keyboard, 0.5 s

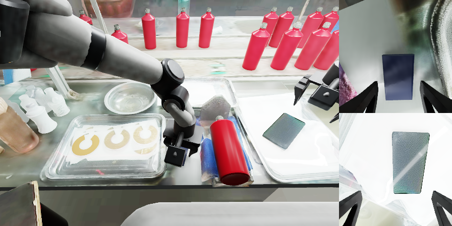R 404 328 341, 0 100 -1, -65 0 76, 89. L 33 447 285, -4 100 -8, -95 -1 30, 50. Base. Camera 467, -1 70 71, 100 1 0

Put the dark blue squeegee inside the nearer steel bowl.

L> f7 s3
